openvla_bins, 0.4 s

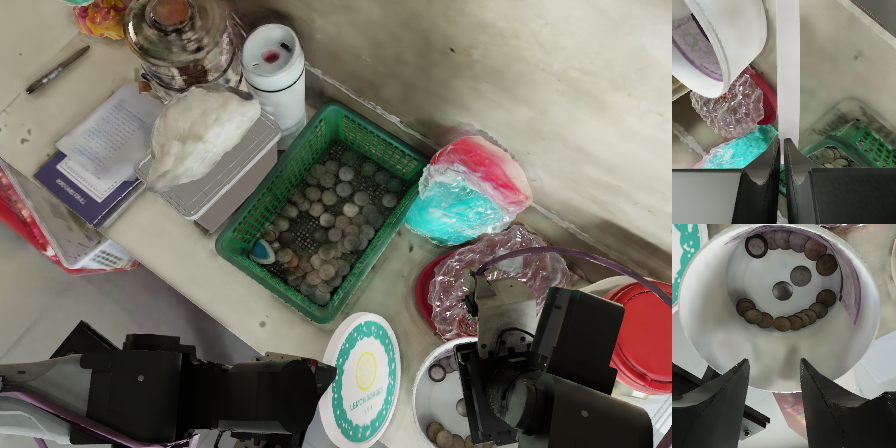R 173 208 622, -6 11 99, 98 -16 8, 37. L -10 177 630, 56 33 76, -81 2 59, 2. Camera 795, -1 -30 -95

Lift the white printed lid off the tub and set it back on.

128 125 117 128 128 127 111 128 128 128 128 128 128 0
